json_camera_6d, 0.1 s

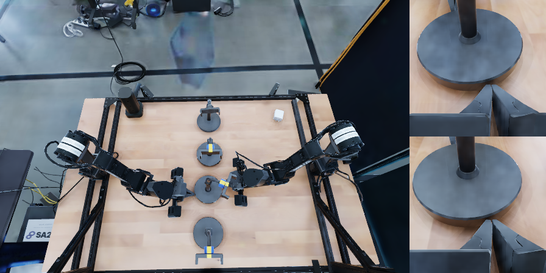R 81 197 912, -81 24 54, 1 -91 41, 0. L -54 236 895, 81 26 53, -1 90 -43, 0. Camera 923, 0 -42 -91
{"right": {"position": [0.081, 0.197, 0.912], "rotation": [-0.592, -0.331, -0.735, 0.007, -0.914, 0.406], "gripper": 0.000}, "left": {"position": [-0.054, 0.236, 0.895], "rotation": [0.588, -0.340, -0.734, -0.011, 0.904, -0.427], "gripper": 0.000}}

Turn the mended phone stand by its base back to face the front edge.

{"right": {"position": [0.081, 0.209, 0.904], "rotation": [-0.574, -0.341, -0.744, -0.001, -0.909, 0.417], "gripper": 0.000}, "left": {"position": [-0.055, 0.221, 0.899], "rotation": [0.566, -0.347, -0.747, 0.008, 0.909, -0.417], "gripper": 0.000}}
